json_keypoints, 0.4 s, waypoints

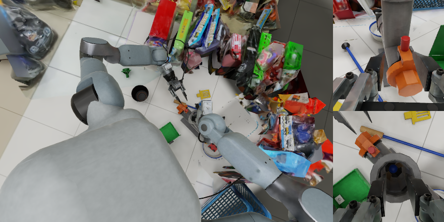R 317 54 271, 13 23 -97, 87 -50 0, 26. L 312 170 192, 4 -92 -38, -100 -4 1, 37. Camera 109 29 1191, 8 14 -99, 86 -51 0
{"right": {"points": [301.3, 27.2, 387.2, 296.9, 65.7, 271.4, 336.7, 42.7, 271.3]}, "left": {"points": [307.7, 281.0, 238.1, 283.4, 169.0, 192.5, 340.6, 171.3, 192.2]}}

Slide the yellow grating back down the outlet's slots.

{"right": {"points": [298.9, 23.1, 411.5, 294.0, 61.6, 295.5, 334.6, 38.2, 295.5]}, "left": {"points": [314.3, 287.7, 208.8, 321.0, 173.2, 162.3, 378.1, 192.9, 161.3]}}
